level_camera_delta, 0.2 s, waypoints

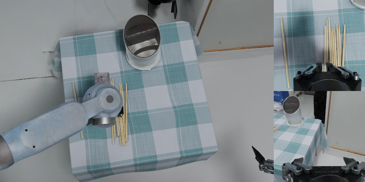R 369 973 181, -30 59 75, 92 -3 39, 103. L -87 1114 287, -1 99 14, 100 0 7, 13. Camera 1129, 0 95 32, 100 0 0

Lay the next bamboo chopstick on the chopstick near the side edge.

L500504500500500500499
